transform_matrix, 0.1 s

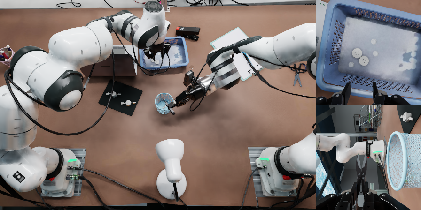R 247 -15 155, -49 87 0, -1 0 -100, 17. L 543 43 107, 1 -2 -100, 30 -95 3, 43. Camera -46 29 1028, 32 2 -95, -1 -100 -2
right matrix: 0.870 -0.006 -0.493 0.247 0.493 -0.003 0.870 -0.015 -0.006 -1.000 0.000 0.155; gripper: 0.017
left matrix: 0.953 0.301 0.013 0.543 0.301 -0.953 -0.022 0.043 0.006 0.025 -1.000 0.107; gripper: 0.043

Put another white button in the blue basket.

right matrix: 0.870 -0.006 -0.493 0.247 0.493 -0.003 0.870 -0.015 -0.007 -1.000 0.000 0.155
left matrix: 0.888 0.460 -0.001 0.496 0.460 -0.888 -0.002 0.061 -0.001 0.001 -1.000 0.126; gripper: 0.042
